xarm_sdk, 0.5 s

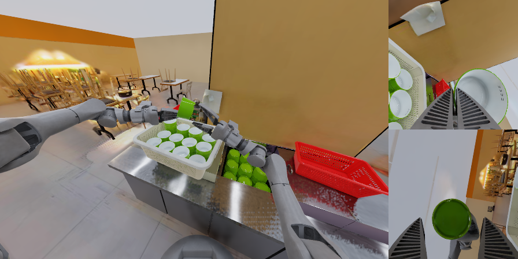R 569 7 485, 48 80 36, 30 24 -93, 119. L 608 101 471, 24 -97 -7, -34 -15 93, 5. Base. Camera 53 24 729, 84 0 -54, 0 -100 0
right.set_servo_cartesian([569.0, 6.8, 484.9, -68.8, -7.0, -34.0])
right.set_gripper_position(842)
left.set_servo_cartesian([608.4, 100.6, 471.2, 94.4, -21.2, 12.2])
left.set_gripper_position(35)
base.move(0.0, 0.0, 0.0)

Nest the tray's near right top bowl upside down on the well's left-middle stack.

right.set_servo_cartesian([571.1, 18.4, 489.3, -68.3, -7.5, -32.3])
left.set_servo_cartesian([618.0, 116.5, 471.4, 92.3, -19.9, 14.8])
left.set_gripper_position(0)
